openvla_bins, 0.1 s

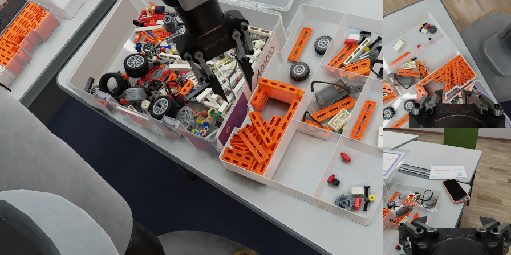R 276 31 512, 44 -47 77, 89 10 -44, 101. L 62 -50 719, 37 62 70, -88 48 4, 35. Camera 715, -33 -44 -84

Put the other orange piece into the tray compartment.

128 128 128 128 128 128 255 117 117 133 128 129 128 100
